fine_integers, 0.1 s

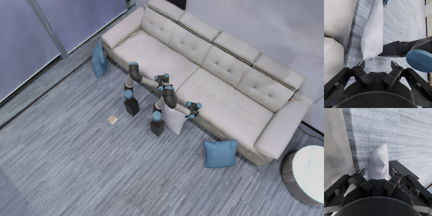R 334 -500 327, -33 30 -90, -94 -9 32, 85. L 346 -107 415, -50 -38 -78, -81 -10 57, 85. Camera -813 -1030 2933, 35 30 -89, 64 -76 0
33440,-49960,32683,21954,-21058,-7129,8491,34647,-10720,41452,19367,-15381,-2171,8493

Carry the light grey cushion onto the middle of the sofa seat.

33096,-49743,31680,21980,-21061,-7067,8491,34652,-10722,41458,19370,-15383,-2168,8492
